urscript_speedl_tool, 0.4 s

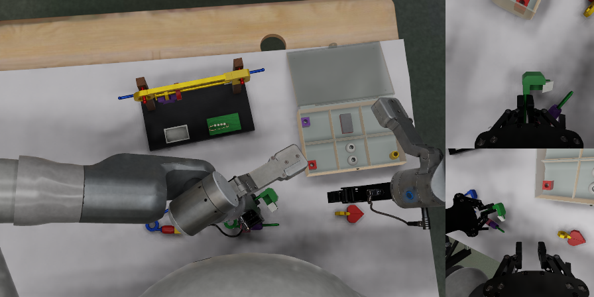R 197 1044 118, -52 86 2, 85 51 12, 22. L 52 1120 118, 31 94 12, 52 -7 -85, 5. Camera 1190, 0 98 19, 100 0 0

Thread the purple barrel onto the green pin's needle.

speedl(in_tool([-0.001, 0.018, -0.009, 0.00, 0.00, 0.00]), a=5) # right
rq_move(176) # right
speedl(in_tool([-0.066, 0.030, 0.016, 0.09, -0.54, 0.19]), a=5) # left
rq_move(255) # left
